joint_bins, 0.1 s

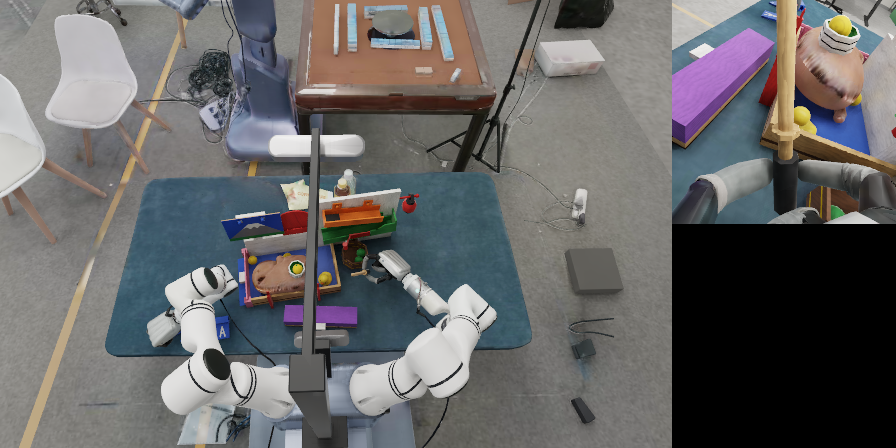R joints 38 -101 -12 -48 -87 80 44, 382 -136 107, -8 88 -48, 89 28 36, 15, tips 3 99 118, -12 114 148, -15 79 83, -30 81 74, -49 81 77. L joints -64 -101 14 -45 83 -76 201, 255 507 16, 42 24 -88, -50 87 0, 63, tips 8 82 134, 26 137 148, 27 71 84, 38 80 72, 51 86 60. Camera -151 -24 1290, 52 -2 -85, -4 -100 0

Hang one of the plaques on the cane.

128 128 128 128 128 128 128 0 128 128 128 128 128 128 128 128 128 128 128 128 128 128 128 128 127 128 130 127 127 131 67 127 131 125 129 121 127 128 128 128 128 128 128 128 128 128
